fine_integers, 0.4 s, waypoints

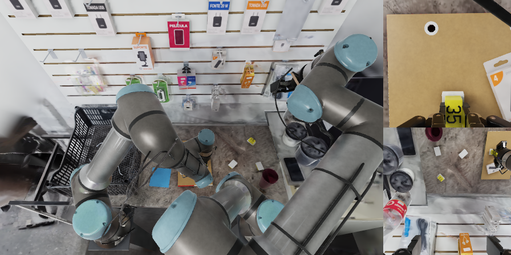R 376 -362 626, 47 1 -88, -1 100 1, 88. L 352 -97 56, 0 0 -100, 100 1 0, 24. Camera -128 -32 1162, 55 0 -83, 0 -100 0
37572,-36155,62587,-137,26475,173,8759,35243,-9718,5554,22051,22360,-50,2377

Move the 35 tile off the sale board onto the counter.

37573,-36156,62590,-137,26474,172,8760,35235,-9702,7987,22040,22355,-51,1
